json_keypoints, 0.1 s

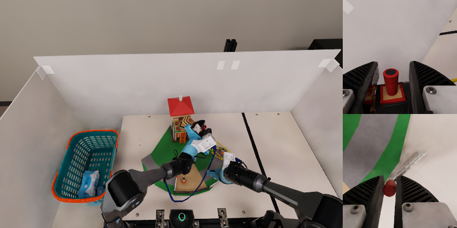R 206 -164 53, 25 -7 -97, -25 -97 1, 15. L 394 -88 214, 84 -52 -12, -45 -56 -70, 39. Camera -80 70 905, 63 0 -78, -2 -100 -1
{"right": {"points": [176.4, -156.0, 169.4, 210.5, -147.2, 53.4, 201.8, -181.2, 53.6]}, "left": {"points": [292.3, -25.6, 228.1, 380.5, -104.8, 193.1, 406.8, -71.6, 234.2]}}

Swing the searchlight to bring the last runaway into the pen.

{"right": {"points": [176.4, -156.0, 169.4, 210.1, -148.5, 53.4, 202.1, -180.0, 53.5]}, "left": {"points": [291.2, -26.7, 229.4, 381.6, -103.7, 197.4, 405.1, -72.8, 235.4]}}
